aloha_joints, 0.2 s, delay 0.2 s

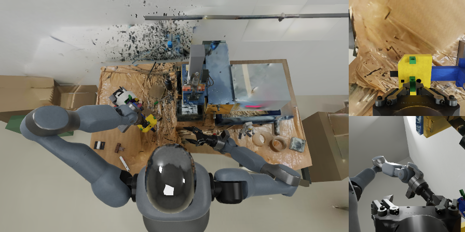R joints -53 29 -25 101 89 25 -70, 276 -64 257, 12 88 47, 89 11 -44, 81. L joints -80 -54 132 -125 61 -25 6, 376 157 144, 18 -21 -96, 74 68 -1, 12. Camera -16 -15 1283, 36 1 -93, -1 -100 -1
[-1.393, -0.942, 2.298, -2.180, 1.072, -0.441, 0.112, 0.12, -0.925, 0.507, -0.435, 1.765, 1.561, 0.436, -1.226, 0.79]

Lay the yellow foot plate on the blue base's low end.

[-1.384, -0.942, 2.297, -2.186, 1.074, -0.431, 0.120, 0.00, -0.925, 0.507, -0.435, 1.765, 1.561, 0.436, -1.226, 0.79]
